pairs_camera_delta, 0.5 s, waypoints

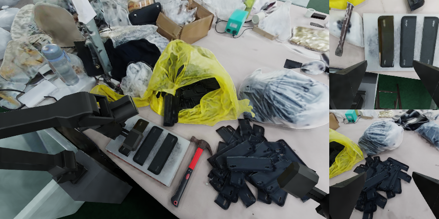R 353 160 360, 43 -22 87, 83 48 -29, 86. L -154 93 585, 11 36 93, 88 40 -26, 86. Camera 681, 0 -52 -85

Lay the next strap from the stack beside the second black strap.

R: position x=+0 y=+0 z=+0 | L: position x=+0 y=-15 z=-24 rotation rx=+0.0 ry=+0.1 rz=+0.0 grip=-1
